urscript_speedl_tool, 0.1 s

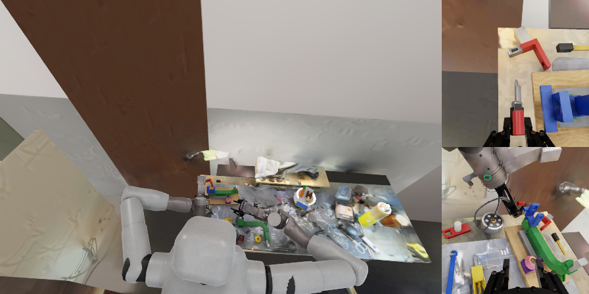R 100 1053 471, -75 46 48, 37 -32 87, 36. L -90 1148 573, 1 79 61, 100 0 -2, 19. Camera 1193, 2 76 65, 100 -2 0

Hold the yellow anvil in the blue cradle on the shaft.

speedl(in_tool([-0.023, -0.032, -0.049, -0.22, 0.02, 0.08]), a=5) # right
rq_move(120) # right
speedl(in_tool([0.000, 0.000, 0.000, 0.00, 0.00, 0.00]), a=5) # left
rq_move(238) # left
